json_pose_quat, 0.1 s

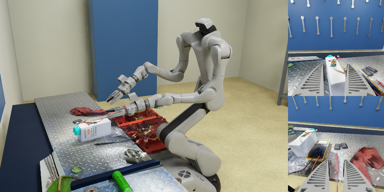R 484 -191 125, 83 18 -53, 21 -98 0, 45. L 567 65 145, 98 -11 -16, -11 -99 0, 70. Base. Camera 988 1678 869, -36 -87 -34, -92 38 0
{"right": {"position": [0.484, -0.191, 0.125], "rotation": [0.054, -0.870, -0.093, -0.481], "gripper": 0.045}, "left": {"position": [0.567, 0.065, 0.145], "rotation": [0.038, 0.760, -0.043, 0.648], "gripper": 0.070}, "base": [0.000, 0.000, 0.000]}

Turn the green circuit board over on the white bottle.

{"left": {"position": [0.567, 0.066, 0.146], "rotation": [0.038, 0.760, -0.043, 0.647]}, "base": [0.010, 0.000, 0.000]}
